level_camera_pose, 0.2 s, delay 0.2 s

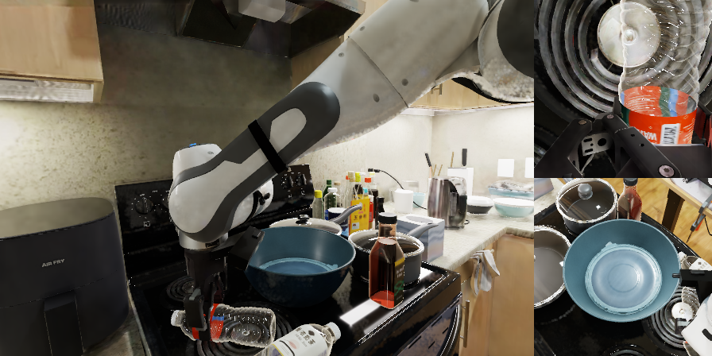R -123 348 464, 2 100 0, -19 0 -98, 63. Camera 392, -1 14 99, 100 4 0
R469587366502600500481500402063

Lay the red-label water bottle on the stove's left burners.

R470589367499600500483500401023
